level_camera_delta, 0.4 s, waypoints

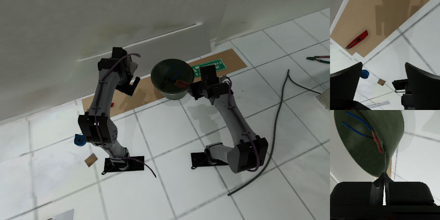R 111 725 489, -18 77 61, 29 63 -72, 0. L -230 730 484, -6 95 32, 92 18 -36, 87. Camera 945, -1 89 46, 100 2 0

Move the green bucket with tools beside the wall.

R482504498495507500555 L500499500500500500500
